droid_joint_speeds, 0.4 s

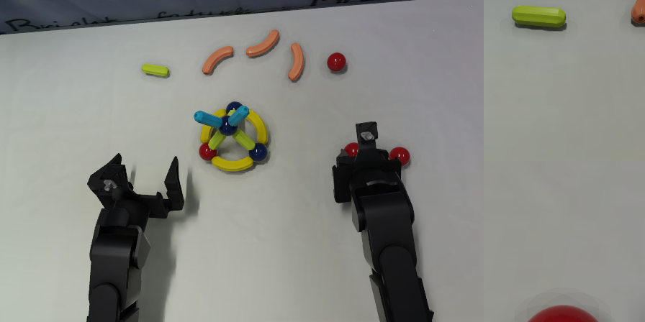R joints -11 5 16 -93 -7 -5 57, 484 -114 25, 69 16 -71, 22 -98 -1, 34. L joints -5 -5 2 106 5 0 -33, 434 240 65, 93 2 -38, 2 -100 -1, 99. Camera 288 -26 752, 23 14 -96, 10 -99 -12

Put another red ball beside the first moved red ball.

[0.00, 0.00, 0.00, 0.00, 0.00, 0.00, 0.00, 0.80, 0.00, 0.00, 0.00, 0.00, 0.00, 0.00, 0.00, 0.01]
